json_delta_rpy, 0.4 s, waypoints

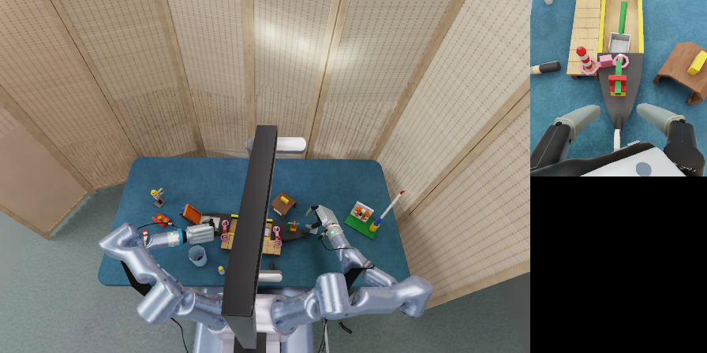R 378 -223 178, 4 66 -75, 100 -8 -3, 36, tips 3 70 132, 5 129 139, -7 87 84, -25 86 81, -44 91 80. L 364 206 115, 71 -11 -70, -10 -99 5, 29, tips -1 68 136, 1 120 143, 11 83 87, 29 83 82, 48 89 80. Camera -164 -31 1333, 55 0 -83, 2 -100 2

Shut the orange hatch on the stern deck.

{"right": {"position": {"x": 0.1, "y": 0.1, "z": 0.1}, "rotation": {"roll": 0.0, "pitch": 0.0, "yaw": -0.1}, "grip": 0.40, "thumb": {"thumb_x": 0.0, "thumb_y": 0.4, "thumb_z": -0.1}, "index": {"index_x": 0.0, "index_y": -0.6, "index_z": -0.1}}, "left": {"position": {"x": 17.9, "y": 29.3, "z": 38.4}, "rotation": {"roll": -13.2, "pitch": 20.9, "yaw": 11.2}, "grip": 0.35, "thumb": {"thumb_x": 0.0, "thumb_y": 0.7, "thumb_z": -0.2}, "index": {"index_x": 0.0, "index_y": -0.8, "index_z": -0.3}}}
